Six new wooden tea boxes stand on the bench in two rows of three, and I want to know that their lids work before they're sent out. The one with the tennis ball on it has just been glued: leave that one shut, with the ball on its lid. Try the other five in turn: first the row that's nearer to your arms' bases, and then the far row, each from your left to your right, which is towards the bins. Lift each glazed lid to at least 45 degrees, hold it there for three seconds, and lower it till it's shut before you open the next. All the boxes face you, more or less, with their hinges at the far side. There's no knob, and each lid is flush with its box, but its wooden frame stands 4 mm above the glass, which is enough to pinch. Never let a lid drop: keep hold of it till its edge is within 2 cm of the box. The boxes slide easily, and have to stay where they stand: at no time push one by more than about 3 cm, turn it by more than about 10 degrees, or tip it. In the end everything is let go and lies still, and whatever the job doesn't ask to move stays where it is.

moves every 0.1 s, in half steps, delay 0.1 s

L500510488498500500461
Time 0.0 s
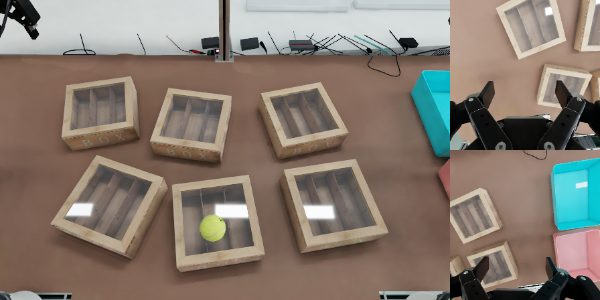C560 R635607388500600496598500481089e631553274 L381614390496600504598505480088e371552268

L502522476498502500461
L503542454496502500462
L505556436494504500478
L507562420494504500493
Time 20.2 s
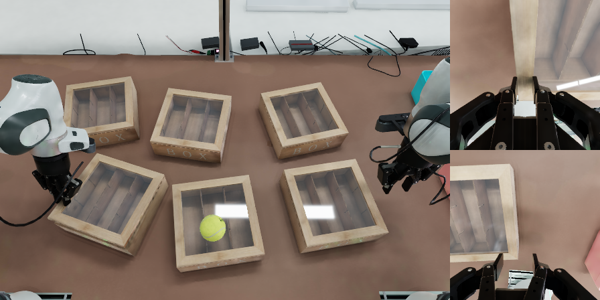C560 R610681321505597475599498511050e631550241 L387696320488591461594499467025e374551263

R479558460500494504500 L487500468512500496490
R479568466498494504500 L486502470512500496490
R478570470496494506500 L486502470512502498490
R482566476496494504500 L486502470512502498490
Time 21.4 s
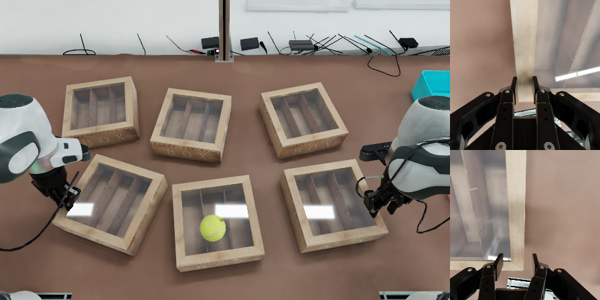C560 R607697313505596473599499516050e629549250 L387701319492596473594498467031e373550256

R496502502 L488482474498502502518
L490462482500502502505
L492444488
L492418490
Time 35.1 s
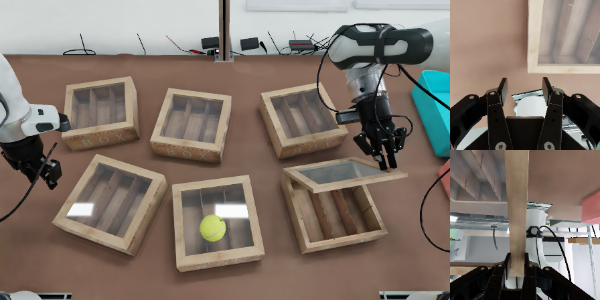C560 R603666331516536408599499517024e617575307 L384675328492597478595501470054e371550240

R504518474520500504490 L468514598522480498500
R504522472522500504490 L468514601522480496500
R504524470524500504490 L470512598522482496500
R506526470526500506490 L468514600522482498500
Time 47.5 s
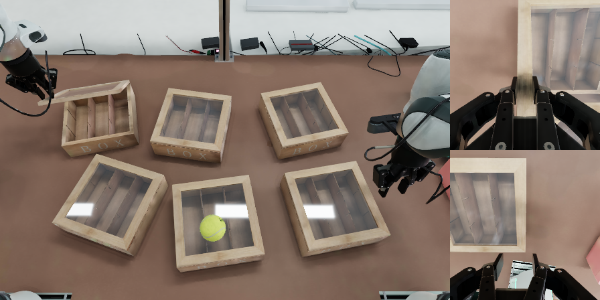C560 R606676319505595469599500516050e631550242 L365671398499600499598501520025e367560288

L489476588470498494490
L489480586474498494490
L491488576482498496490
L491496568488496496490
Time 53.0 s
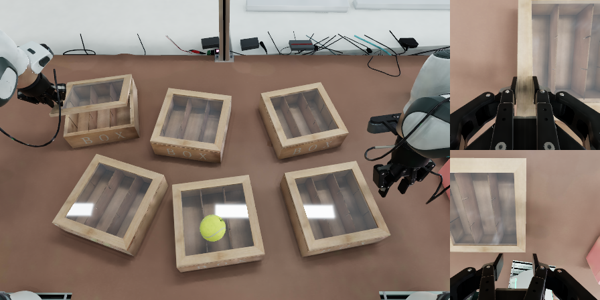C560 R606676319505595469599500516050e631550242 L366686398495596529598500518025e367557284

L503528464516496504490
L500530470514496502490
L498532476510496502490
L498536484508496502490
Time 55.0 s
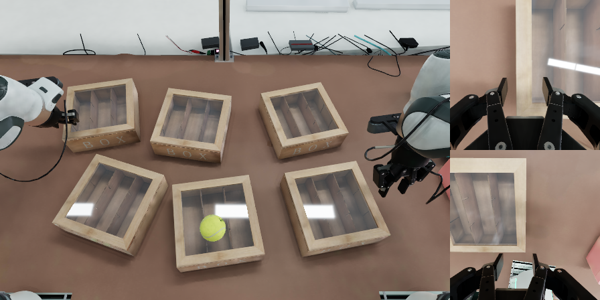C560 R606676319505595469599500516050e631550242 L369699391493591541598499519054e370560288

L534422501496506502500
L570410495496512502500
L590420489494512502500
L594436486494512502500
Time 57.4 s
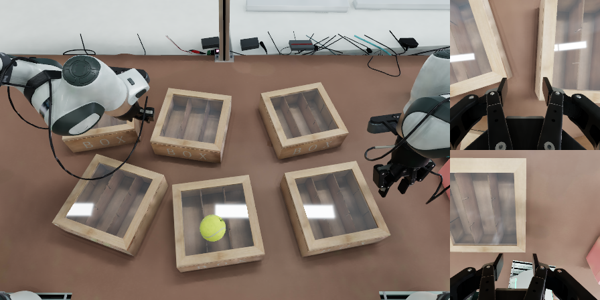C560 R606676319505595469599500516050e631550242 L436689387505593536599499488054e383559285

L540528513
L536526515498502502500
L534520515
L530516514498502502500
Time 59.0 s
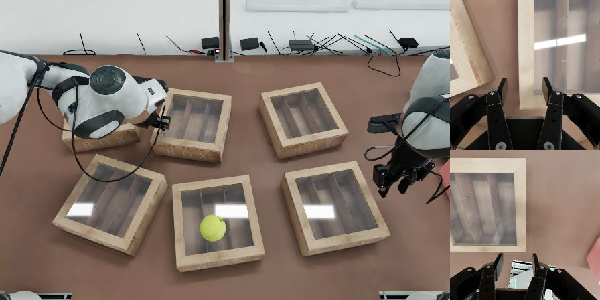C560 R606676319505595469599500516050e631550242 L444697387506594534599500483054e388565292

L502502510
L500502504
hold
hold
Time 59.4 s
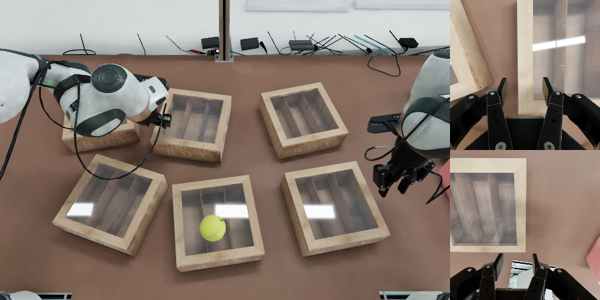C560 R606676319505595469599500516050e631550242 L445698388506594534599500483054e388565292

L496498498
L496498498
L498498498
hold
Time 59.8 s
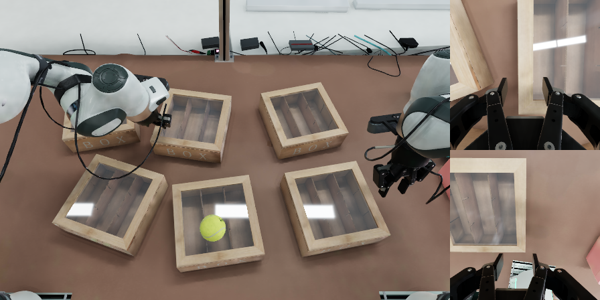C560 R606676319505595469599500516050e631550242 L444698388505594534599500483054e388565292

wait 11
L498504498
L498510498
L498516498
L500516498
L502522498
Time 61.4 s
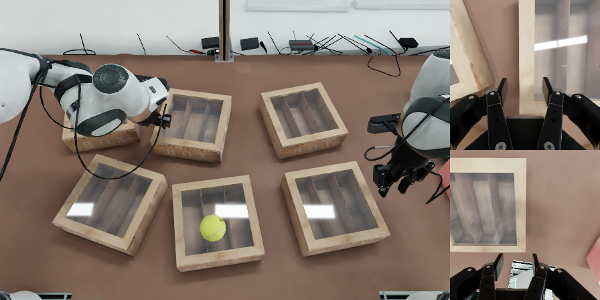C560 R606676319505595469599500516050e631550242 L444698388504594534599501484054e389565292

L502528498
L502530498
L504532498
L506532498
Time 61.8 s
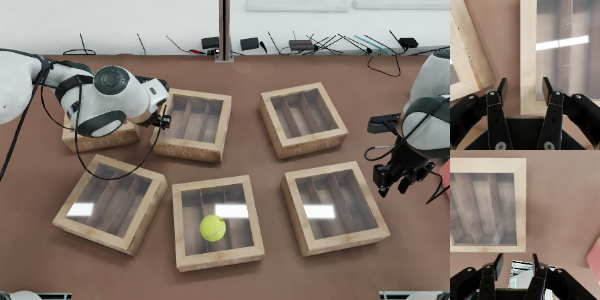C560 R606676319505595469599500516050e631550242 L443699388503594534599502484054e389566293

L508532500
L508530502
L510530502
L510530504
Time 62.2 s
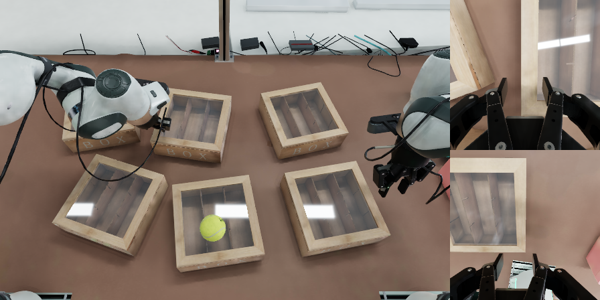C560 R606676319505595469599500516050e631550242 L443701388503594534599502484054e390566293

L510534502
L510540502
L500500500500500500500
hold
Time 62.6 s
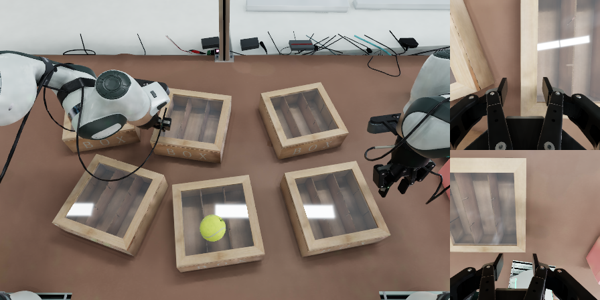C560 R606676319505595469599500516050e631550242 L443701388503594535599502484054e390567294

hold
hold
L500500500500500500460
L500500500500500500460
L500500498500500500460
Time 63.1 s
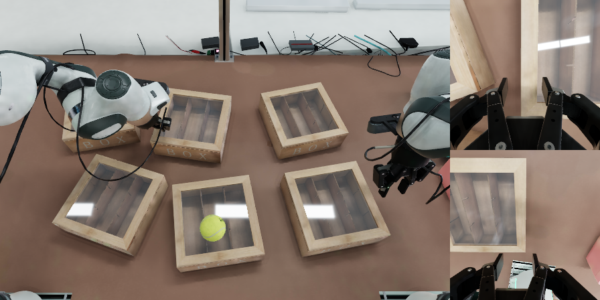C560 R606676319505595469599500516050e631550242 L443701388503594535599502484037e390566293

L498504496500500500463
L496506496498500500475
L496506496498500500475
L496506496498500500475
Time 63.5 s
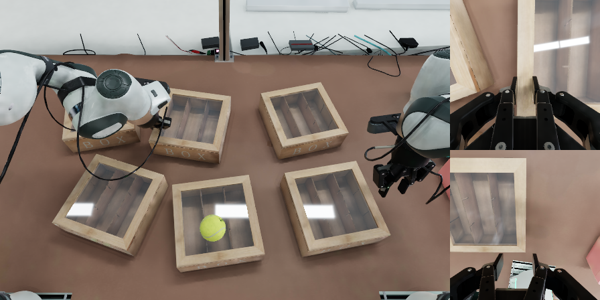C560 R606676319505595469599500516050e631550242 L444701388503594535599502484025e390566293

L496506496
L496506496
L496506496
L496506496
L500498496
L504492494
L504480498500500500490
L504466502502500500490
L506450506
L506432512
L508418518500500498490
L510408524498502498490
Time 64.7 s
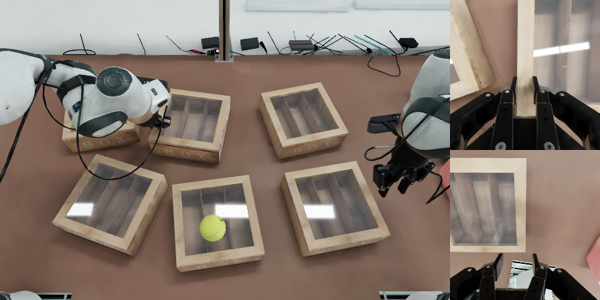C560 R606676319505595469599500516050e631550242 L443697388502594534599503485025e389565292

L512406530496502498490
L515408534492502498490
L517412540488502498490
L521416544486502498490
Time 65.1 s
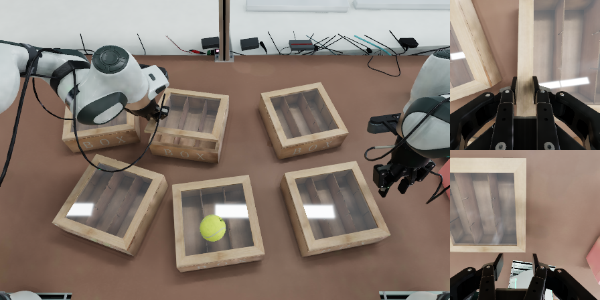C560 R606676319505595469599500516050e631550242 L443688390500596528599504485025e387563289

L523420548482502500490
L523424552480502500490
L527430556474502500490
L531440563472502498490
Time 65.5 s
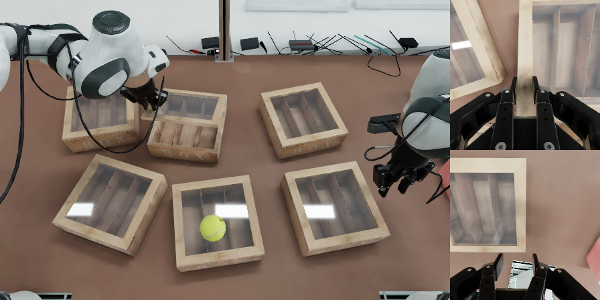C560 R606676319505595469599500516050e631550242 L442678393497599517599505485025e386564291

L535448569468504497490
L539456573466504497490
L539462573468504497490
L539468573470504496490
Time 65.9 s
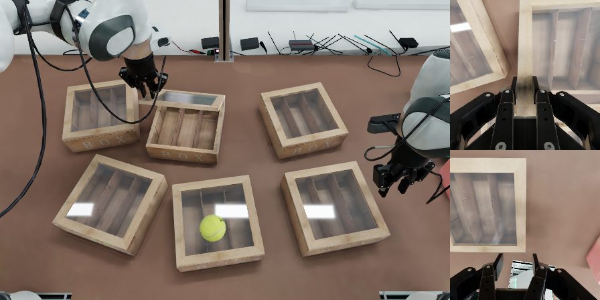C560 R606676319505595469599500516050e631550242 L442670399494600499599506485024e388570299

L537478565478502496490
L537488557484502494490
L535494545492502492490
L535498535498500492490
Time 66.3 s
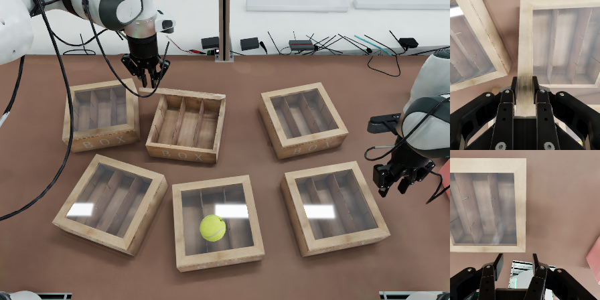C560 R606676319505595469599500516050e631550242 L443668404492599488598506483025e391579307

L534494525502500492490
L532490517502500492490
L530490516502500492490
L530490516502500492490
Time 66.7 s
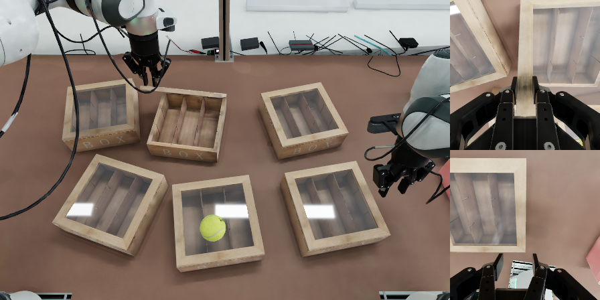C560 R606676319505595469599500516050e631550242 L443668405492599487598505483024e392582309

L530490516502500492490
L530490516502500492490
L530490516502500492490
L528492514502500492490
L524494512502500494490
L516496508
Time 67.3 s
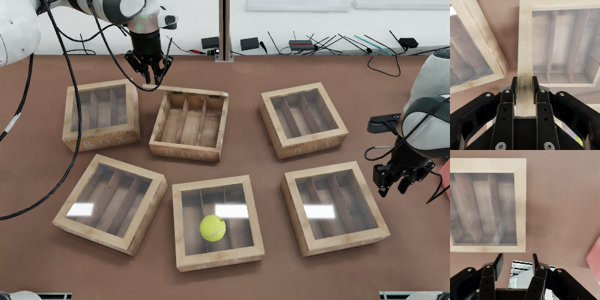C560 R606676319505595469599500516050e631550242 L446667406495599488599503483025e392583310

L508498504
hold
hold
hold
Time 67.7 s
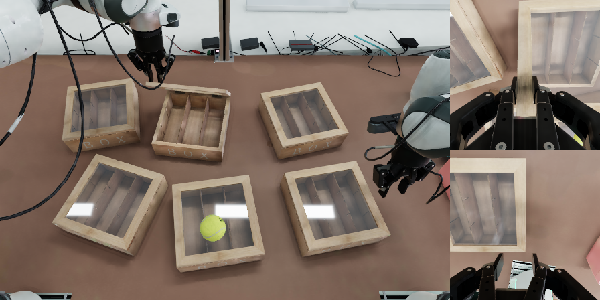C560 R606676319505595469599500516050e631550242 L447666407496599488599502483024e392583310

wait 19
R498500516504498502505 L496500494502500500490
R496500530508498502505 L496498486504500498490
R493504558514498502500 L494502482510500498490
R491506580518498504500 L492504478512500498490
R492508594520498504500 L490506474514500498490
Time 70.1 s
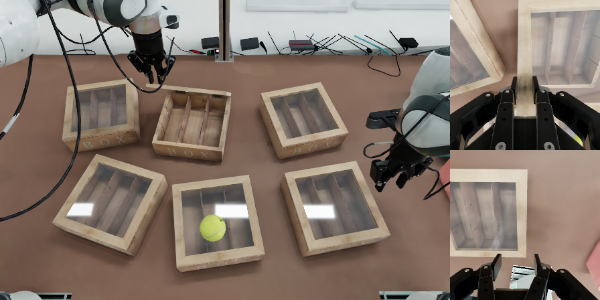C560 R604676326504597475599501516055e630549244 L448668406497600492598502483024e391580308

R494510600520496502500 L489508468516498498490
R496512602520496502500 L489510466518498498490
R498512604520496500500 L487512464520498498490
R502512604522496500500 L487514464522496500490
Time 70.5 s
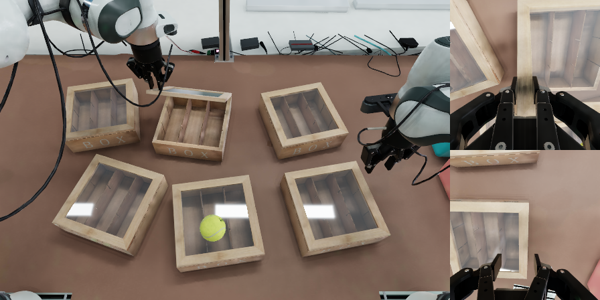C560 R601677340500599485598503517055e629549251 L447671403500600500598500482025e389573302

R504512604522496498500 L487516464524496500490
R504510604522496498500 L487516466524496502490
R502512604522496500500 L484516470524498502490
R502512604522494500500 L484514474524498504490
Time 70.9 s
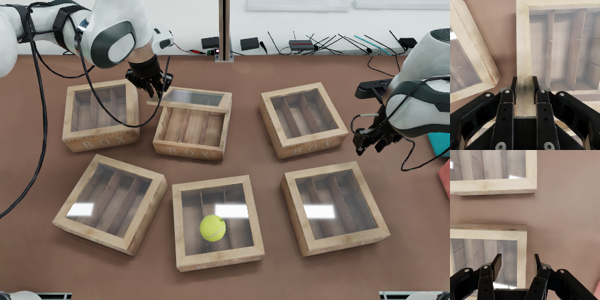C560 R599678355498600497598503518055e627550259 L447675398503599511599499483025e387567295

R502514604524494500500 L484514476524498504490
R502518604524496500500 L484514480522498504490
R500520604524496500500 L486514480520498504490
R500520602522496500500 L486514482520498506490
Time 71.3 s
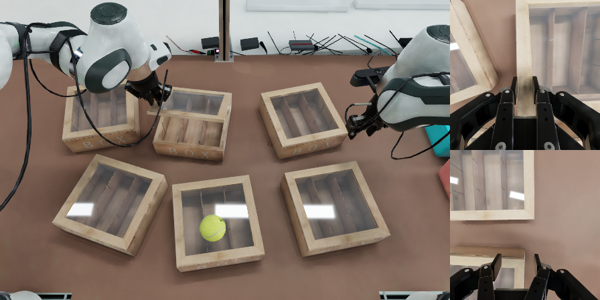C560 R598681370496600509598503520055e626552268 L447680395505598521599498483025e386564291

R500526602522496500500 L486514484520498506490
R498530602522496500500 L486514486518498506490
R498536600524496500500 L486514488518498506490
R499548592524494500500 L486516490516498506490
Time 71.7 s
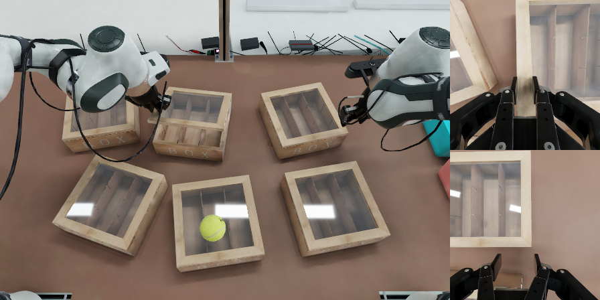C560 R596686384493598520598502521055e624555278 L446685392506596529599499483025e386563290

R499560582524494500500 L488518490516498504490
R501554564520496500500 L488514492514498504490
R501548544516496500500 L490520494514498504490
R502536530514496500500 L492526494514498506490
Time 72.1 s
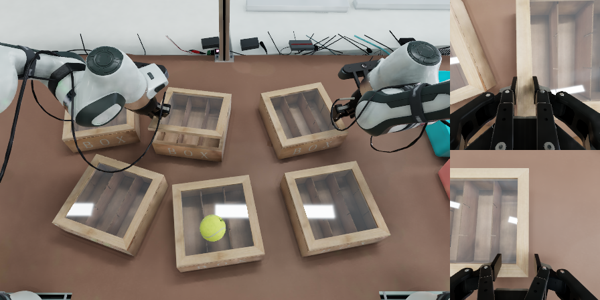C560 R595695394492595529598501522055e622559287 L445690390507594535599499483025e387563289

R504516518510496498500 L494530496512498506490
R504500512508496498500 L496536498510498506490
R504490508 L498536502508500506490
R502484508 L500538506508500506490
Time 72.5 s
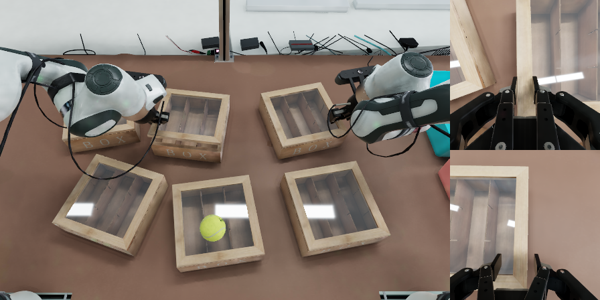C560 R596699395492595531597501523055e621562292 L444694388507592539599500484025e388563289

R502484506 L502534510506500506490
R502486504 L504530512504500506490
R504488502 L504522514504500506490
R504490498 L506516516504500506490
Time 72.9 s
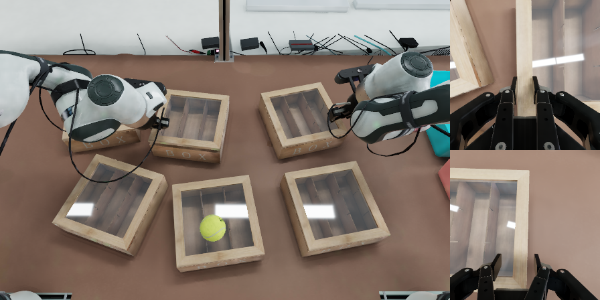C560 R595699396492594533597500525055e621562292 L443698387506592539599500485025e390564290

R504492496 L506512516504500506490
R502492494 L506510518504502506490
R498492494 L506506518504502506530
R498494494 L506504518504502506530
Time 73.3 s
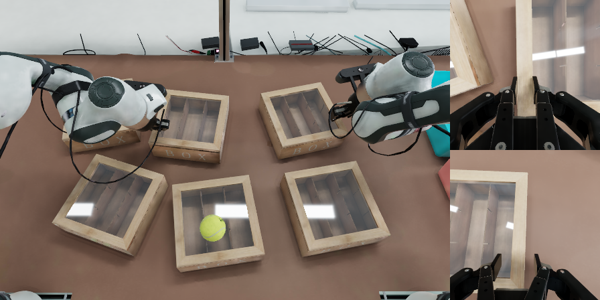C560 R596698397492594534597499524055e621562292 L443699386506592539599500485024e390565291

R498496492 L506498518506502506530
R498500490 L506492518506502506521
R500502490 L508476518504500504509
R500502490 L508458518
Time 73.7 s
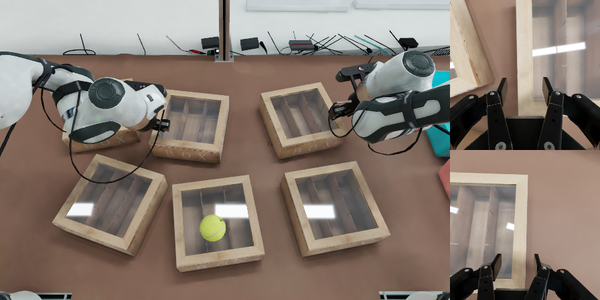C560 R596697397492594534597500524055e621561291 L443699386506592540599500485054e390564290

R502500494 L504430518504500504534
L498406516504500504534
L492406514502502506533
L482410510502502506520
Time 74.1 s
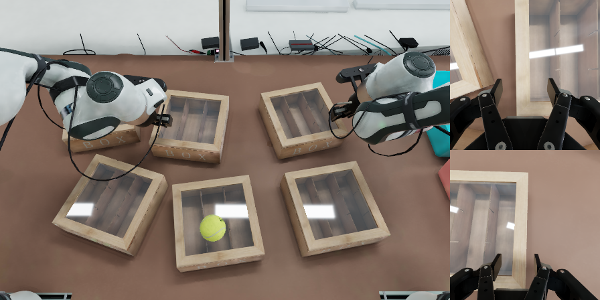C560 R596697396492594534597500524055e622561291 L444691388507591541599500485080e388562288

L476424502500502506508
L474438496498500506500
L474448492498500506500
L478456492498502506500
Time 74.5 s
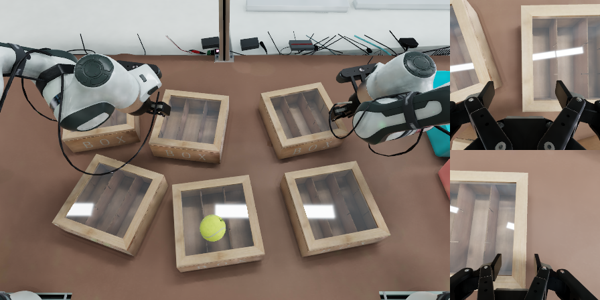C560 R596697396492594534597500524055e622561291 L442682390506590542599500485088e385559283

L484464490498502506500
L486468492
L486470492
L484470492
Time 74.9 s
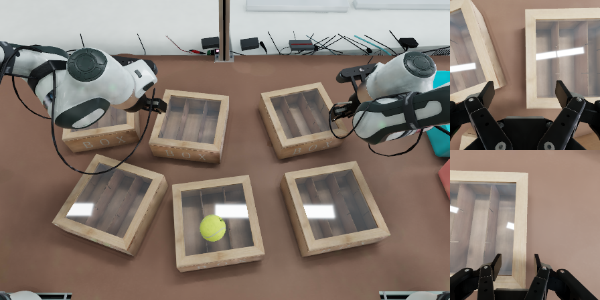C560 R596697396492594534597500524055e622561291 L440679390506590542599501485088e384558281

L482468494
L482468492
L486472492
L490476492
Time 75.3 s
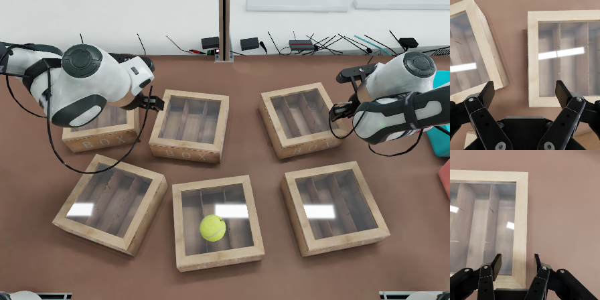C560 R596697396492594533597500524055e622561291 L438677390506590542599501485088e383557279

L492480492
L494484492
L494484492
L496484494
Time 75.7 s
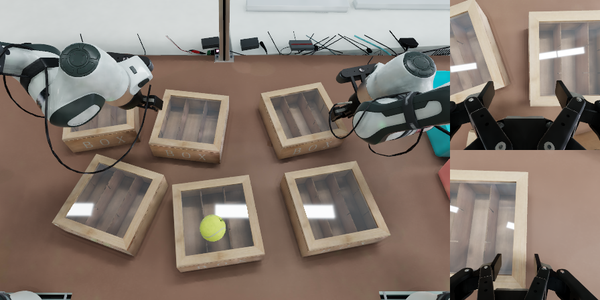C560 R596697396492594533597500524055e622561291 L438677389505591542599501485088e382556278

L496484496
L498486498
L498492500
hold
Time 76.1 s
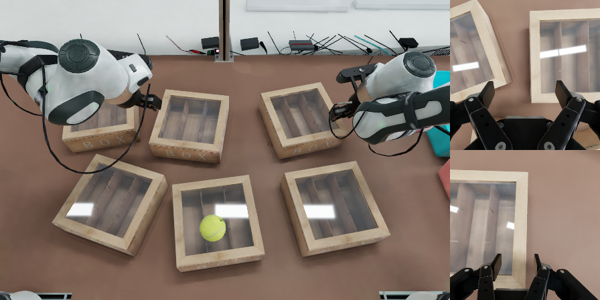C560 R596697396492594533597500524055e622561291 L437674389504591541599503484088e382556277

L500504502
L502506502
L502506500
L502506500
L502504502
L502504502
L504502502
L504502502
L504502502
L502502504
L502502504
L502502504
L502502504
L502502504
L502502504
L502502504
L502502504
L502502504
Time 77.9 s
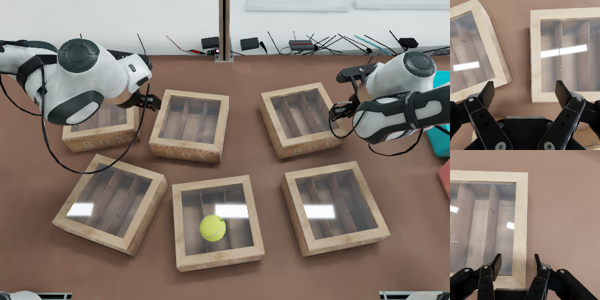C560 R596697396492594533597500524055e622561291 L437675388504591541599503484088e382556277

L502500504
L502500504
L502498504
hold
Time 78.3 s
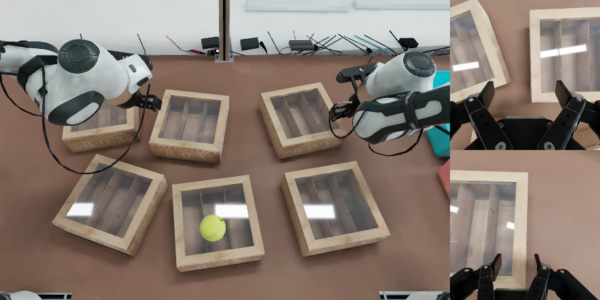C560 R596697396492594533597500524055e622561291 L438674389504591541599502484088e382556277

R500508500
R500514500
R500518500
R500524500
R500530500
R500532500
R500532502
R498532504
R498530506
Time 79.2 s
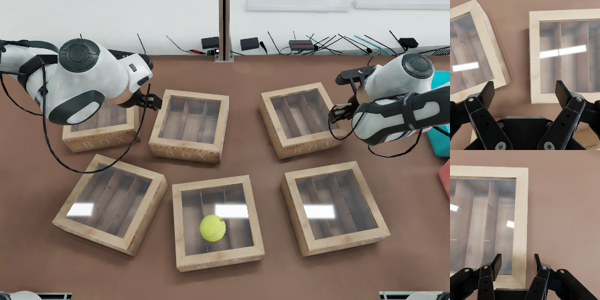C560 R596700395492594532597500524055e621562292 L438675389504591541599502484088e382556277

R498530508
R498530510
R498530512
R498532512
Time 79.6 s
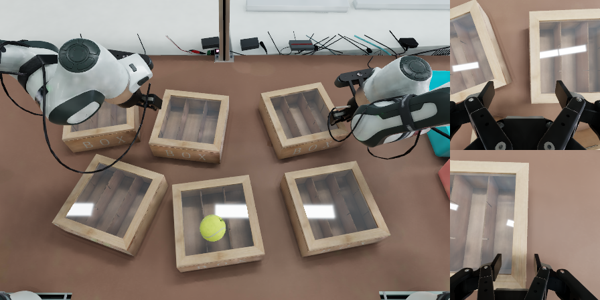C560 R596702394492595531597500524055e621562293 L438675389504591541599502484088e382556277

R498534512
R498534512
R498540510
R500500500500500500500
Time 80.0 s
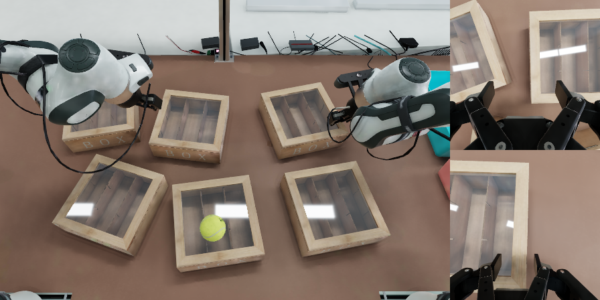C560 R596702395492594532597500524055e621563293 L438675389504591541599502484088e382556277

hold
hold
hold
R500500500500500500460
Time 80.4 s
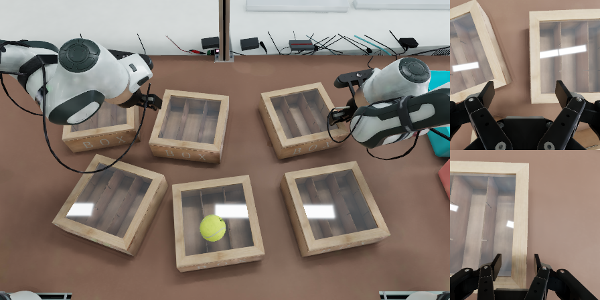C560 R596702395492594532597500524055e621563293 L438675389504591541599502484088e382556277

R500500500500500500460
R500500500500500500460
R502506496500500500464
R500508496500500500476
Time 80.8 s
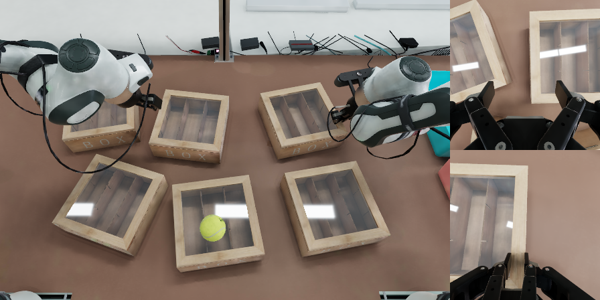C560 R596701396492594533597500524024e621562293 L438675389504591541599502484088e382556277

R500508496500500500476
R500508496500500500476
R500508496
R500508496
R500508496
R500508496
R502500496
R502492496
R502480498
R500468502502500500490
R500450506
R498430510
R496414516498500500490
R496400522496500500490
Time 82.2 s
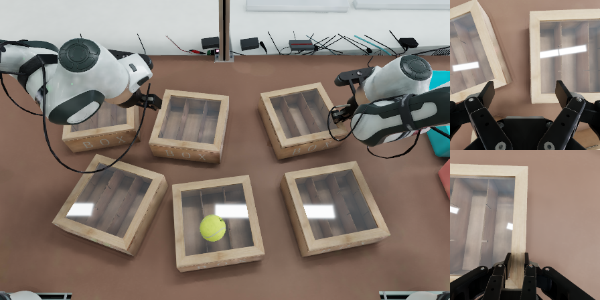C560 R596699395492595532597500524024e621562291 L437675389504591541599503484088e382556277

R494396530492500498490
R491396536490500498490
R489400540486500498490
R489406544484500498490
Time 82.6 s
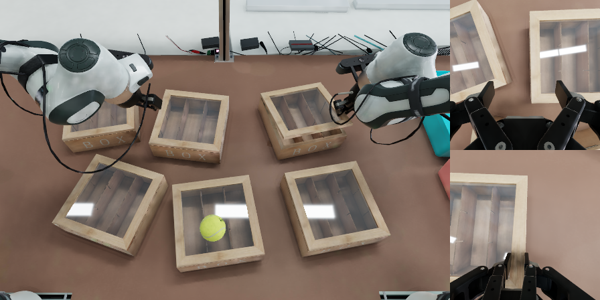C560 R595689397495597525597499524024e622559288 L438675389504591541599503484088e382556277

R487410548478500496490
R487414552474500496490
R483420560472500496490
R479428568470500496490
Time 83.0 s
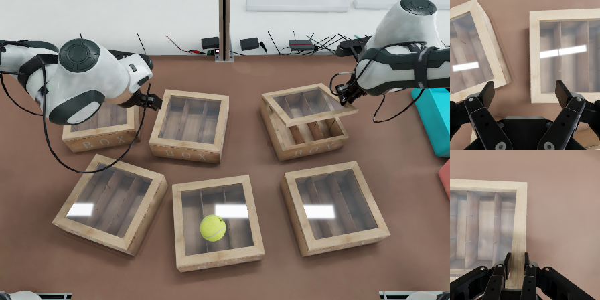C560 R596679400499599511597499524024e622561290 L438675389504591541599503484088e382556277

R475438574468500495490
R471442578466500495490
R469450578470500496490
R469454578472500498490
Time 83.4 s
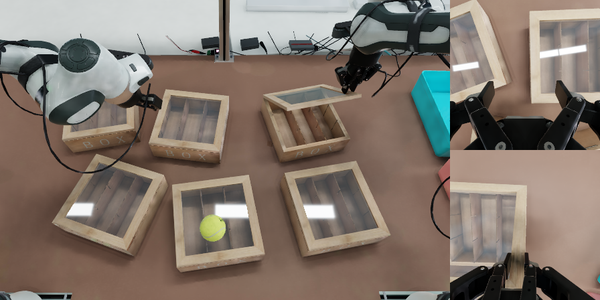C560 R595672405503600492597499524024e620567299 L438675389504591541599503484088e382556277

R471464568480500500490
R473472560486498500490
R473480550
R475484540
